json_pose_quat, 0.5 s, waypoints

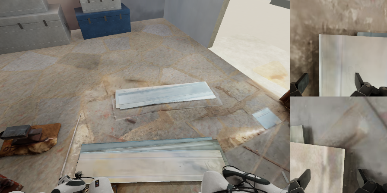R 180 -597 24, 39 0 -92, -92 0 -39, 89. L 222 560 27, 39 -1 -92, 92 0 39, 89. Camera -51 62 1292, 68 -4 -73, -6 -100 0
{"right": {"position": [0.180, -0.597, 0.024], "rotation": [0.141, -0.694, 0.692, -0.141], "gripper": 0.089}, "left": {"position": [0.222, 0.560, 0.027], "rotation": [0.144, 0.692, 0.694, 0.138], "gripper": 0.089}}

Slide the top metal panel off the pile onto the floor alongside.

{"right": {"position": [0.180, -0.599, 0.017], "rotation": [0.138, -0.694, 0.692, -0.141]}, "left": {"position": [0.222, 0.560, 0.018], "rotation": [0.142, 0.693, 0.693, 0.139]}}
